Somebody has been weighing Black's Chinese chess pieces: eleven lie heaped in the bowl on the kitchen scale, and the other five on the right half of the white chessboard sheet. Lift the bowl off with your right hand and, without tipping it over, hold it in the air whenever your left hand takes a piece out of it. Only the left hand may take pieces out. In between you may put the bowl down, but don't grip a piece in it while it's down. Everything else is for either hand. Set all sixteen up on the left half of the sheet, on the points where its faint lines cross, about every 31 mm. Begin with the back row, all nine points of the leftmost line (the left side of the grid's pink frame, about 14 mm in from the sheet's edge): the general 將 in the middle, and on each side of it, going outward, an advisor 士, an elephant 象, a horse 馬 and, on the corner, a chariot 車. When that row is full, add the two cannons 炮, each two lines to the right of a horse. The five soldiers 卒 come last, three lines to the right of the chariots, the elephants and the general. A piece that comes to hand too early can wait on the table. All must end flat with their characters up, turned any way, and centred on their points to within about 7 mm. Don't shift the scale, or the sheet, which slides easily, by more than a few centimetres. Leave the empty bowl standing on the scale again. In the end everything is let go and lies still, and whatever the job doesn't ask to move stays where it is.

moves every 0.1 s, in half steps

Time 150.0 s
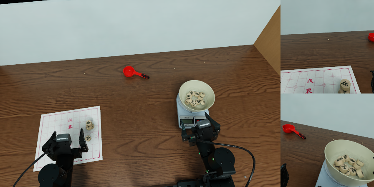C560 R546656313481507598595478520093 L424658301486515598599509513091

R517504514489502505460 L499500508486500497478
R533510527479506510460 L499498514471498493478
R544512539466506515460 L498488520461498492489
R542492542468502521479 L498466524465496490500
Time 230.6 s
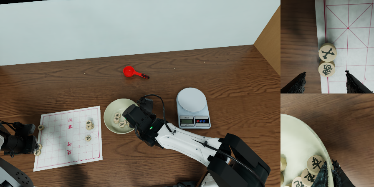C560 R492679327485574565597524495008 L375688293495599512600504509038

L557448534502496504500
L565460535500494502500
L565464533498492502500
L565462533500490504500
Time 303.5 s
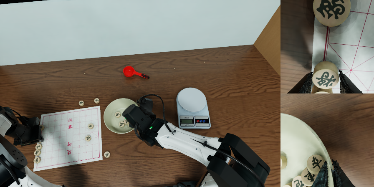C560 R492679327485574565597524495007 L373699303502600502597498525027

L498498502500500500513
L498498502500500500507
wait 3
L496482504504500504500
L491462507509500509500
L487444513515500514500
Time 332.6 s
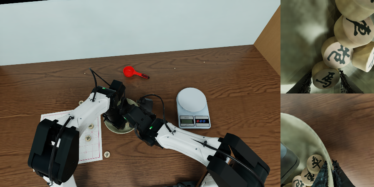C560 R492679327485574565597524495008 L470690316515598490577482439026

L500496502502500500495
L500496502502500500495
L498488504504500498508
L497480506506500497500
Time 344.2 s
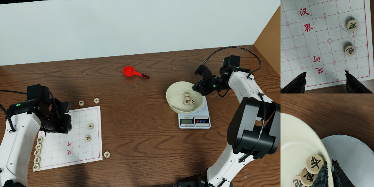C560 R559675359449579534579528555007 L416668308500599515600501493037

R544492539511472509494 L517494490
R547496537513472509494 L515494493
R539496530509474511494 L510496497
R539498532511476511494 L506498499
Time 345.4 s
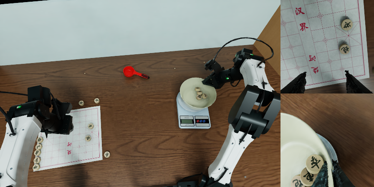C560 R572678368444578528567523571007 L418667307502599517600499494037

R494528495498500516494
R493534493496500516494
R493532491494500516494
R493528491494500516494
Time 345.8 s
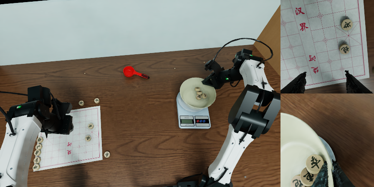C560 R572679368444578529567522571007 L418667307502599517600499494037

R493526491494500516494
R493524491494500516494
R493524491494500516494
R493520491495500514494
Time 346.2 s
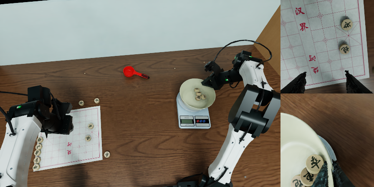C560 R572681368441576528566525570007 L418667307502599517600499494037

R495510493497500510494
R494508495
R494508495
R496508496
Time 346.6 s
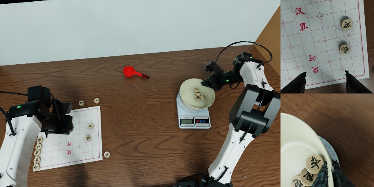C560 R571681368439574529566527570007 L418667307502599517600499494037

R498508498
R500508498
R500508498
R502508498
R502508498
R502508498
R502508498
R502508498
R502506498
R502506498
R502506498498500498526
R502506498498500498526
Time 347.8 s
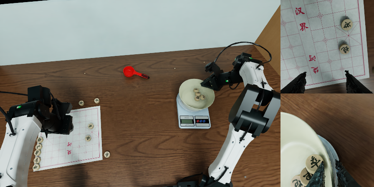C560 R571683367438574527565529570023 L418667307502599517600499494037

R502502498500500498518
R502480504506500497500
R501474506506500497500
R501474506506500499500
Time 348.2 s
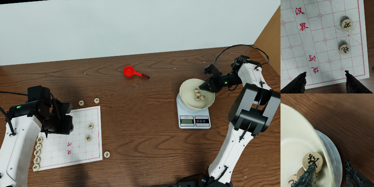C560 R571685367438574525565531569032 L418667307502599517600499494037

R503474506506500499500
R503474506508500497500
R507460513513500495500
R509448513515500495500
R513444509513500495500
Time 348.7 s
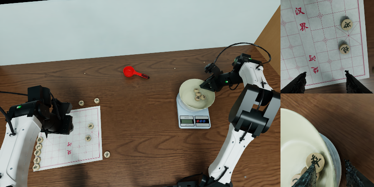C560 R571682367439575527565528570032 L418667307502599517600499494037

R517444508513500495500
R528444503508500497500
R537444496506500499500
R546450485506510499500
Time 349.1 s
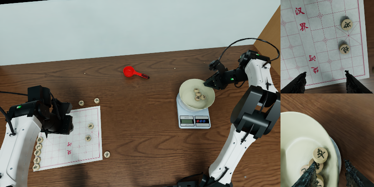C560 R575675365440575528566527570032 L418667307502599517600499494037

R549460471506520499500
R538470458502532500500
R529474455502542500500
R517482451498550504500
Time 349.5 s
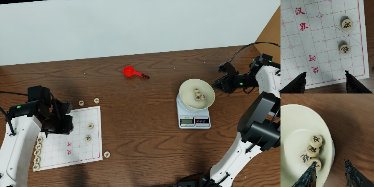C560 R582670359447575541576520561032 L418667307502599517600499494037

R509488449493554507500
R507494450491558509500
R507498452489560509500
R503502452489560511500
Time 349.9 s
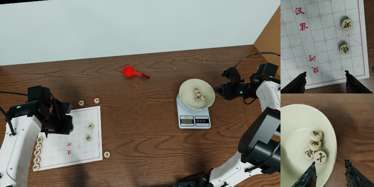C560 R582668352460574554590519540032 L418667307502599517600499494037

R503504454489562511500
R501504454489562513500
R498506456491562511500
R496506459491562511500
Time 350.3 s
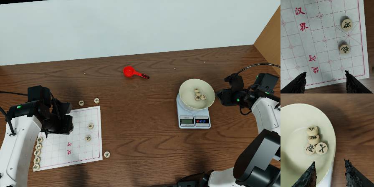C560 R583667345476574563597520513032 L418667307502599517600499494037

R490508461491562511500
R484508464493560509500
R484510462493562509500
R485510464495562508500
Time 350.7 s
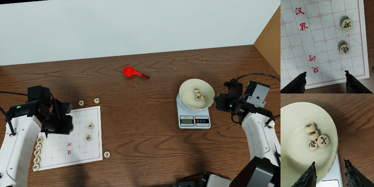C560 R579666338493574567597521487032 L418667307502599517600499494037

R485510466495564508500
R485510468495564506500
R487510471495566506500
R489508473498568504500
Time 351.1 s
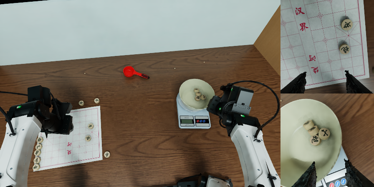C560 R573666334509574566590522463032 L418667307502599517600499494037

R489508471498570504500
R487510471498570504500
R489508473500572502500
R490506477502570500500
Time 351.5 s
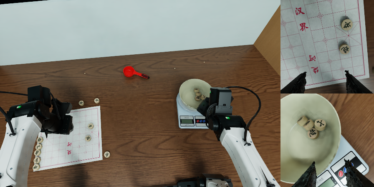C560 R567667329524577559577521440032 L418667307502599517600499494037

R493500485506568499500
R500494496508558497500
R509490511510544497500
R516490520512532497500
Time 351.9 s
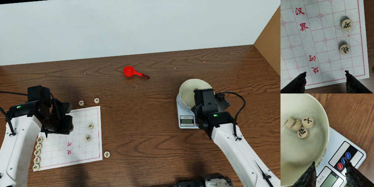C560 R566669326538577551561520424032 L418667307502599517600499494037

R514498522508524497500
R510502523506518497500
R508502523506514497500
R506500525506512497500
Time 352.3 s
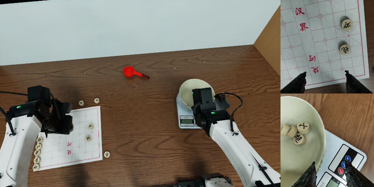C560 R567671327541577549556521420032 L418667307502599517600499494037

R504498521506510497500
R502496516504508496500
R503492514506506497500
R501492514504506496500
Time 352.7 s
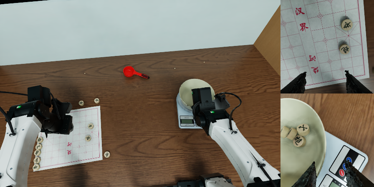C560 R567672328542576549555521419032 L418667307502599517600499494037

R501492514504504498500
R501492514504504498500
R501492512
R501494510
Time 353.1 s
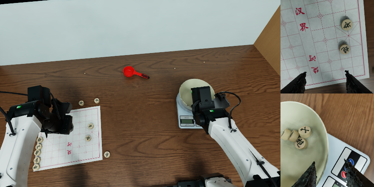C560 R568671329544576549554522418032 L418667307502599517600499494037

R499496506
hold
hold
hold
hold
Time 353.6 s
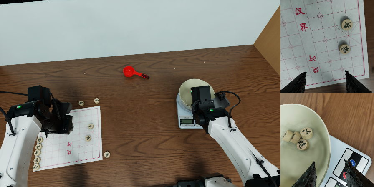C560 R568671329544575549553522418032 L418667307502599517600499494037

R508508505502500500513
R517516512504500500513
R523526510502500500507
R528540499
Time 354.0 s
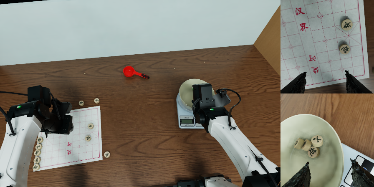C560 R569669335544571555552529420045 L418667307502599517600499494037

R525552490490498501500
R519554488488496501500
R513552487486494501500
R511548489486494501500
